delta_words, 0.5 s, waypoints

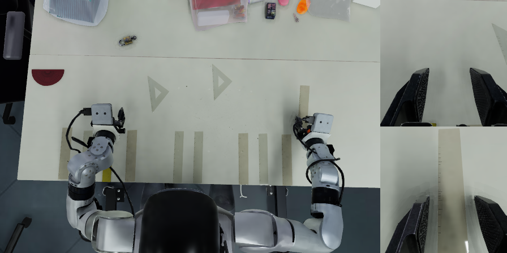R 375 837 139, 9 64 76, 99 1 -12, 45. L -207 789 154, 0 63 77, 100 0 0, 41. Camera 857, 2 99 14, 100 -2 0

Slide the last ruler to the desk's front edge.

R down 17 near 3 tipnear 1 close 18 L right 0 open 1
